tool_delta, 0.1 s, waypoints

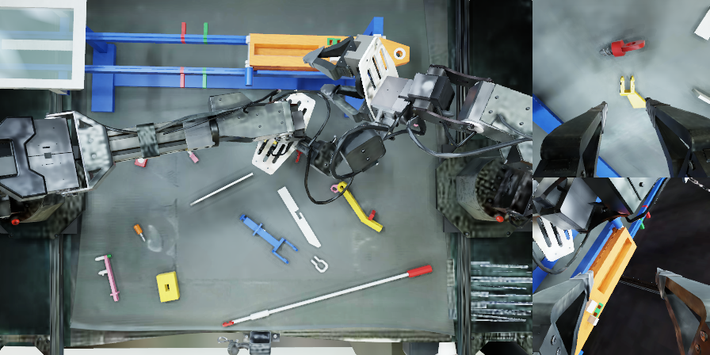R 77 559 156, -73 61 31, -45 -77 45, 60. L 28 783 94, 6 100 -2, -52 1 -86, 38. Camera 839, 0 100 2, 100 0 0

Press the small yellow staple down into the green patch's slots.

R500499501500500500501 L498501502499500500499
